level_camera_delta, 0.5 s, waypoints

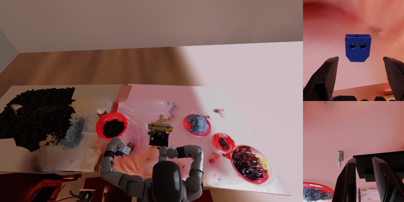R 98 1008 376, 11 94 33, -96 1 29, 20. L -225 1030 389, -1 100 0, -41 -1 -91, 57. Camera 1077, 1 76 65, 100 -1 0

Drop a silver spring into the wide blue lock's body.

R410523383460462506501 L500500500500500500501
